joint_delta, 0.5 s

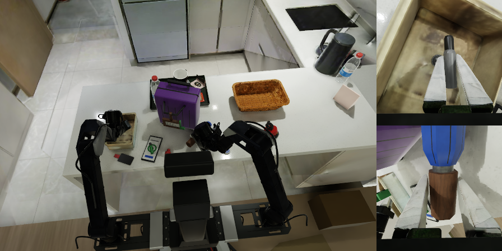R joints 38 126 -53 -26 -7 88, 388 -49 64, 57 34 -74, -58 -47 -66, 35. L joints -3 131 -65 -21 4 -27, 503 320 59, 67 3 -75, 34 -90 27, 14. Camera -155 9 1018, 55 -3 -83, -9 -100 -2

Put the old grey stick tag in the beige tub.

R502502499499498501465 L502521517463502499486
